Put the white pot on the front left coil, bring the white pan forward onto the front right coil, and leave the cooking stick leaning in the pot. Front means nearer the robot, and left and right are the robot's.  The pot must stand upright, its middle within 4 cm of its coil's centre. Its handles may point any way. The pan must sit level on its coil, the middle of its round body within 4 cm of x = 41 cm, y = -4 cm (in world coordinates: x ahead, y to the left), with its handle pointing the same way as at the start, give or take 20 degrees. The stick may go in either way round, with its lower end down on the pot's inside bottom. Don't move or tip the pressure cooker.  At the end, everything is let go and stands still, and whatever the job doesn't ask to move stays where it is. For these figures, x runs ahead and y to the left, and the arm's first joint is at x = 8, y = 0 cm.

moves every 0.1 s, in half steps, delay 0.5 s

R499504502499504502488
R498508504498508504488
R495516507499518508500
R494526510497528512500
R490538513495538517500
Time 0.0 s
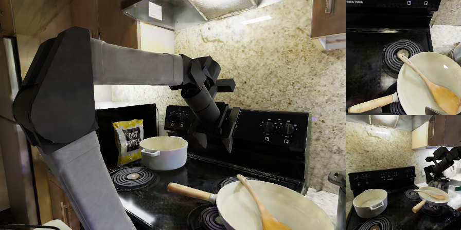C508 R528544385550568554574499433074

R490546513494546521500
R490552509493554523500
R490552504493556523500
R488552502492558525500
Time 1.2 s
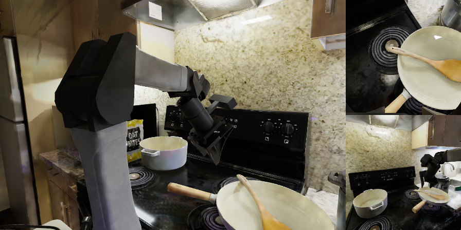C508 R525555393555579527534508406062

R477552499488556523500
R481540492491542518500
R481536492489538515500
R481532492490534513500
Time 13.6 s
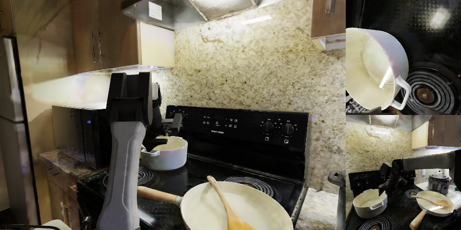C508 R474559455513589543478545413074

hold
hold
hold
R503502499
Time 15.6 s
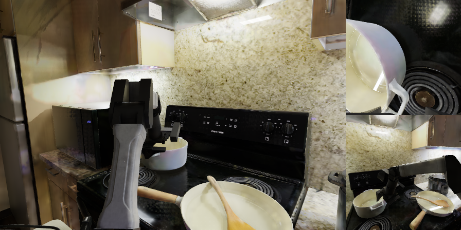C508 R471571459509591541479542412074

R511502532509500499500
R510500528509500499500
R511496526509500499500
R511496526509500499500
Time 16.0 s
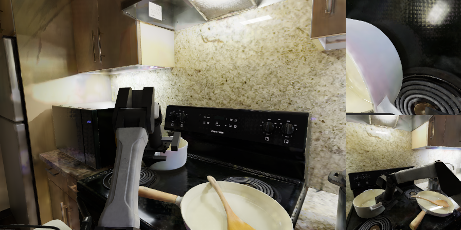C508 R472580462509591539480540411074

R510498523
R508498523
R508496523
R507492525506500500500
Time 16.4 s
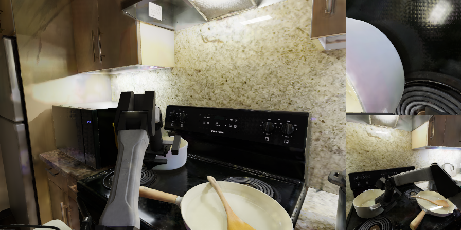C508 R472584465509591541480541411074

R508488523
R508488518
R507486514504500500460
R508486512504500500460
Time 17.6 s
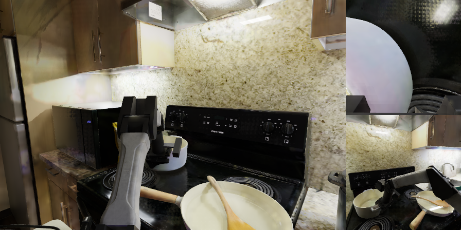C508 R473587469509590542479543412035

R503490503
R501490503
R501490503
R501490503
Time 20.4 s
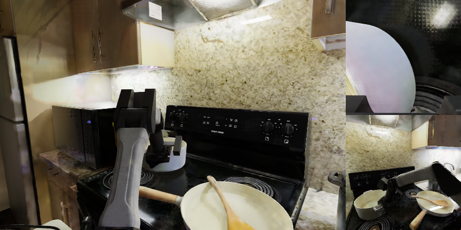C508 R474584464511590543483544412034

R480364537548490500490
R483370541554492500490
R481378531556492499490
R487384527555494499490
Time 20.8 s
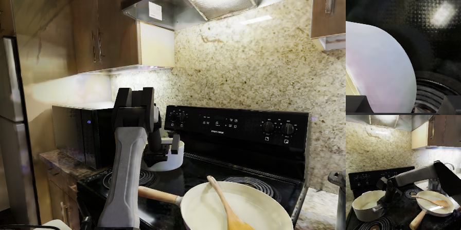C508 R469582460509590542486543411034

R478388528555492499490
R467392534558492502490
R466396542558492502490
R459406542557492504490
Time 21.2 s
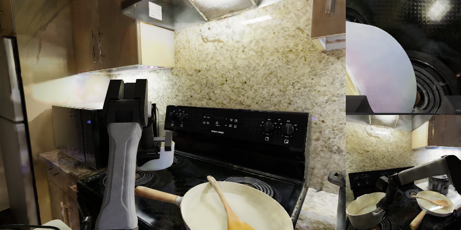C508 R461577450503592540494540409034

R458414545557496504490
R458430545556500506490
R457442543553504507490
R470460559551508508490
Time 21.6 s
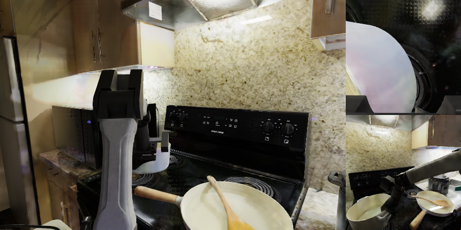C508 R456576438502592538499538408034

R483474573551512508490
R498480590551514508490
R507492594547514506490
R509494588542514504490
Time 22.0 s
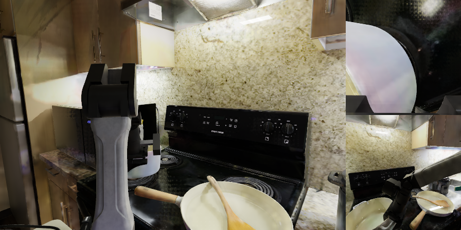C508 R448577428499592538506538408034

R511498580535512504490
R513504570529512503490
R514510562524512504490
R513516553519512501490
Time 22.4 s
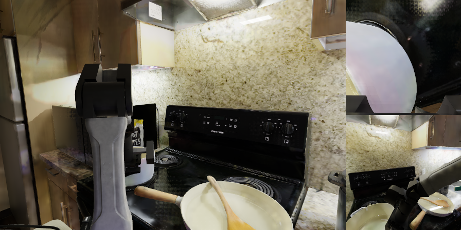C508 R444582425498591542507542409034

R515520543513512501490
R515518543513512501490
R515520543513512501490
R515520543513512501490
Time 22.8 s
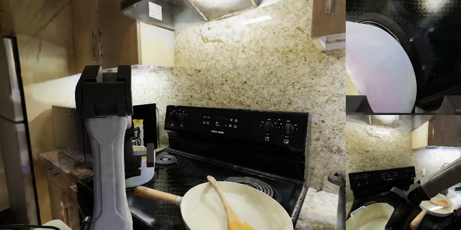C508 R444583426498589545506545411034

R515520543513512501490
R515520543513512501540
R515520543513512501540
R515520537509510499532
R517538505494508498510
R517538474483504495500
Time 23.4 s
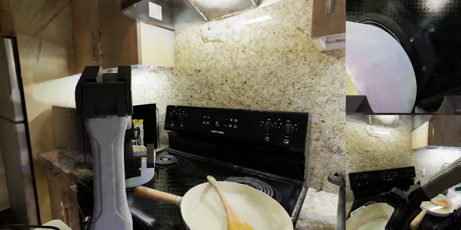C508 R444583427498589545506545411034

R514526454479502494500
R512496429479500494500
R513466406479500494500
R512440386479498494500
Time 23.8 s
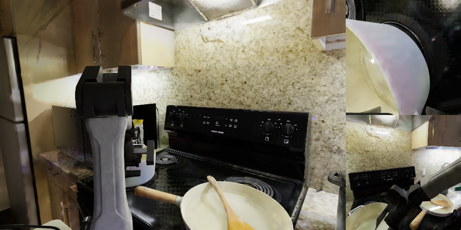C508 R444578435497582558501558418075

R506426379479498494500
R504452389476496495500
R503482404473496493500
R504522417466496493500
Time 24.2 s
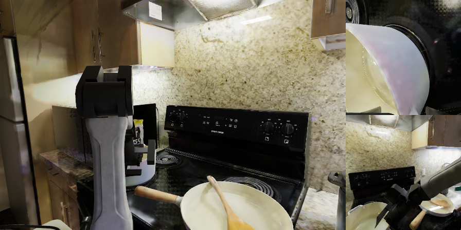C508 R445575433498582558499558418074

R503566419456494491500
R504588422453494489500
R503586424454494490500
R502582425455494488500
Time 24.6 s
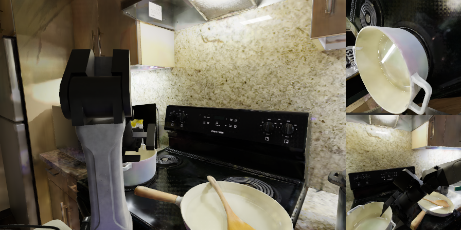C508 R447554427498575566497566425074

R502582427457494489500
R503580430457494489500
R506572438463496491500
R509566445466496493500
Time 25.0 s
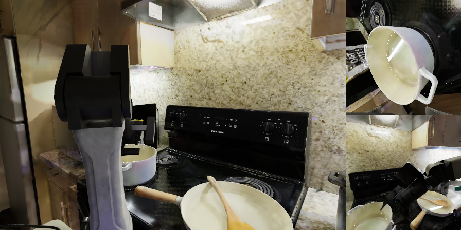C508 R447552426498575566496566425074

R508552454473496493500
R506534464479498494500
R504518476486498497500
R502508484492500499500
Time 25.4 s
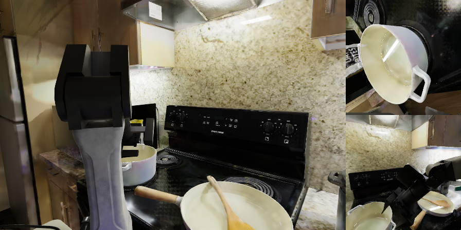C508 R446556422498579561498561421074

R500502494
hold
R498496504
R498494504
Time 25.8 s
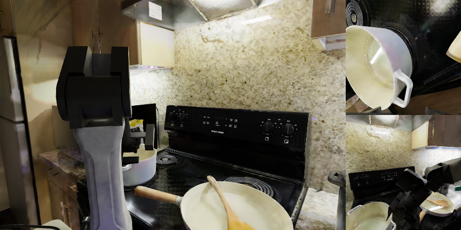C508 R447562417500585552501552415074

R498494506
R498494506
R498494506
R498494506
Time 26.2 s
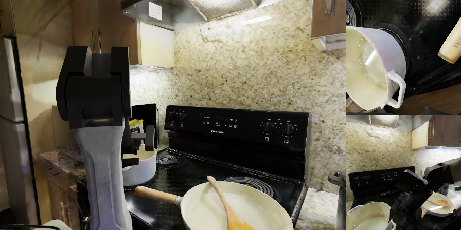C508 R447563416500587550501550413074

R498494504
R500494504
R511496500503496497473
R521496496504490495473
R545498486505480487486
R566498477508472481508
R579498465509462478500
R579496459511454474500
R551494469508460480500
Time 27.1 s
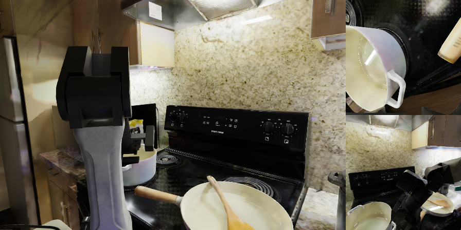C508 R447563416500587550503550413040

R550498468508458480500
R557502467507454477500
R547502469508462481500
R557502467508462480500
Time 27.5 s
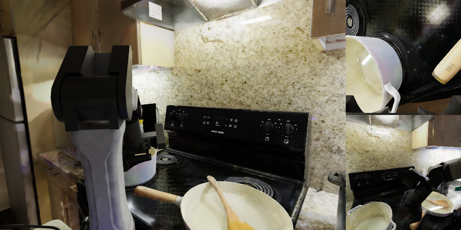C508 R459564412502586551517550415048

R557502465509456478500
R543500470508462481500
R555502471508460480500
R557502467509456478500
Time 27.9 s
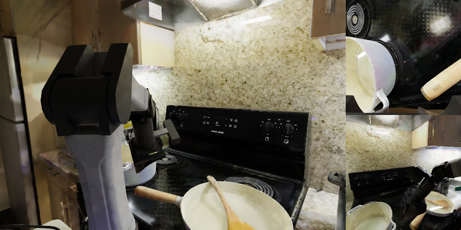C508 R469564408502585553535549420048

R544502471508462481500
R555504466509462478500
R556506464508456475500
R543504470508462481500
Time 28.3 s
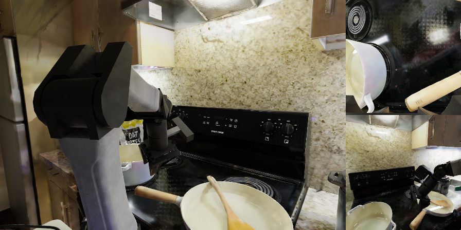C508 R478565404502584555551546428048

R552506467506460479500
R556508464507456477500
R543508470505462483500
R552512467504460480500
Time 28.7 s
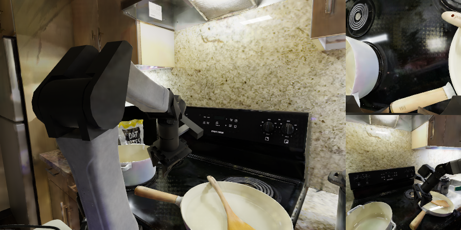C508 R487566400500582557566543438048

R553516465504456480500
R539512473502460484500
R553508470504460480500
R559504472507456477500
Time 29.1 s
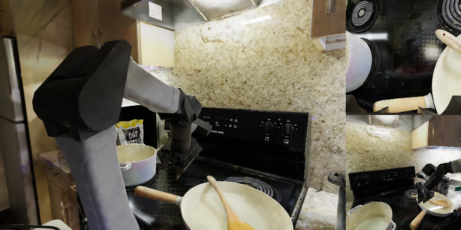C508 R496566396501580560577538449048

R547502480508462481500
R556506473506462479500
R556506473506456479500
R543504479505462483500
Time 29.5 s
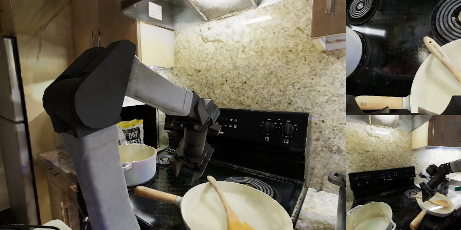C508 R506569391498580560588530463048

R551506475506464481500
R546506478506462481500
R546504478507464483500
R545504480507468483500
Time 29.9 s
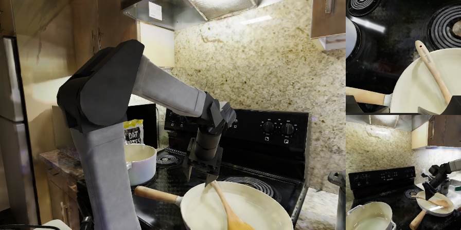C508 R514571387497579562595522477048

R534502481506470485500
R525500486505474487500
R522500489506478491500
R518500492505482493500
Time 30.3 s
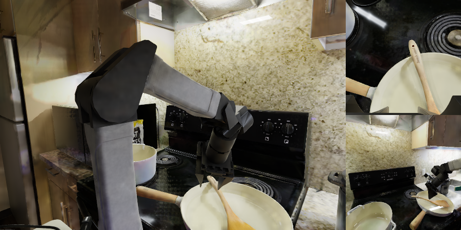C508 R525573383494578562599513494048

R513500495504486495500
R511500494504488495500
R511498494503490497500
R515498491503490497500
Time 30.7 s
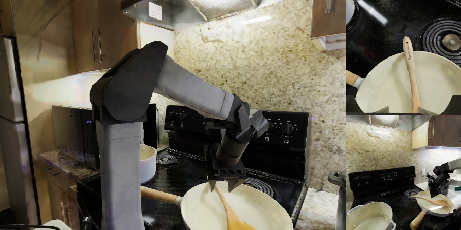C508 R530574380492577563600506505048

R514498493503492497500
R507498494503492499500
R501498498502494501500
hold
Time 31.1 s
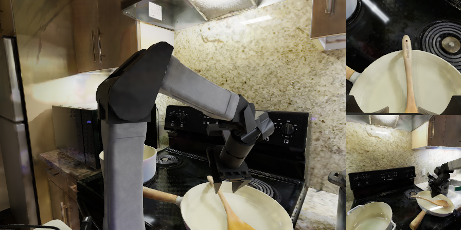C508 R533574379491577563599503511048

hold
R498496499
hold
hold
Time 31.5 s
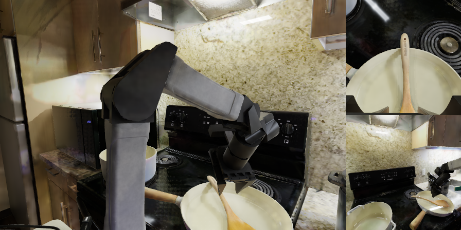C508 R534574378490577563599501514048

hold
hold
hold
hold
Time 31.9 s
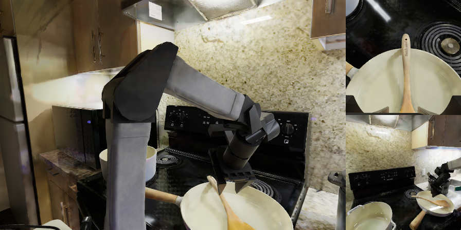C508 R534574378489577563599502515048

hold
R502516505
R506532511501502498500
R505556524
